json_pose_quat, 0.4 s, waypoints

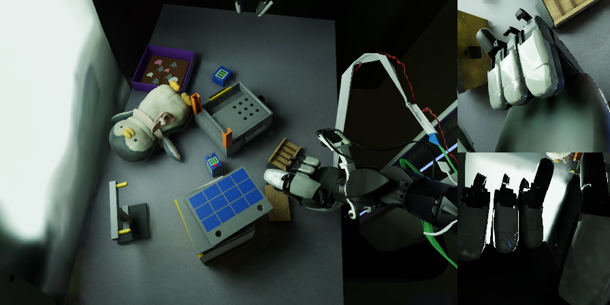R 418 -301 168, 8 77 -63, -96 -11 -26, 34, tips 41 102 69, 45 43 74, 24 75 5, 38 73 -10, 51 70 -25. L 378 148 119, 98 13 -16, -12 -26 -96, 40, tips 34 -102 76, 36 -36 79, 22 -73 12, 37 -72 -1, 51 -71 -14. Camera 461 380 678, 1 -46 -89, -100 -2 0
{"right": {"position": [0.418, -0.301, 0.168], "rotation": [0.364, -0.709, 0.558, 0.231], "gripper": 0.034, "thumb": [0.041, 0.102, 0.069], "index": [0.045, 0.043, 0.074], "middle": [0.024, 0.075, 0.005], "ring": [0.038, 0.073, -0.010], "little": [0.051, 0.070, -0.025]}, "left": {"position": [0.378, 0.148, 0.119], "rotation": [0.429, -0.630, 0.428, -0.485], "gripper": 0.040, "thumb": [0.034, -0.102, 0.076], "index": [0.036, -0.036, 0.079], "middle": [0.022, -0.073, 0.012], "ring": [0.037, -0.072, -0.001], "little": [0.051, -0.071, -0.014]}}

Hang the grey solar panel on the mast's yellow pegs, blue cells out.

{"right": {"position": [0.419, -0.301, 0.168], "rotation": [0.364, -0.709, 0.558, 0.232], "gripper": 0.041}, "left": {"position": [0.383, 0.151, 0.109], "rotation": [0.499, -0.561, 0.478, -0.456], "gripper": 0.038, "thumb": [0.034, -0.101, 0.076], "index": [0.036, -0.037, 0.079]}}
